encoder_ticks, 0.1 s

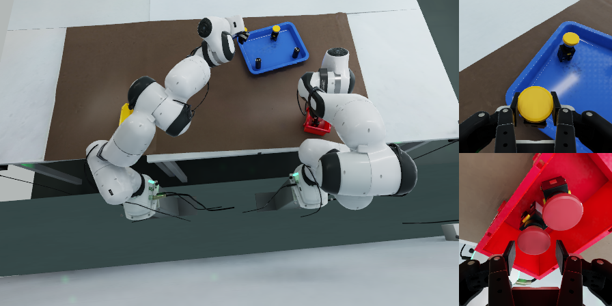R joints -20 -40 15 -166 1 113 -28, 234 -463 88, -28 -10 -96, 34 -94 0, 52. L joints -70 46 31 -80 -63 163 46, 690 -140 145, 54 -51 -67, -68 -73 0, 40. Camera -243 -16 1138, 30 -2 -95, -6 -100 0
1818,1590,2219,160,2063,3331,1729,52,1255,2566,2403,1142,1328,3904,2567,40

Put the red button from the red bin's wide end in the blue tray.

1817,1632,2227,146,2060,3383,1740,52,1302,2734,2418,1358,1374,3872,2444,0
